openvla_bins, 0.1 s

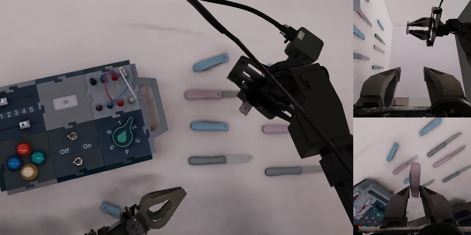R 145 -35 685, -12 7 99, 82 57 6, 22. L 3 139 646, 84 -53 14, 10 -9 -99, 44. Camera 844, 11 -9 -99

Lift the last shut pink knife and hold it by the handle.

123 138 124 129 127 118 0 128 128 128 128 128 128 163
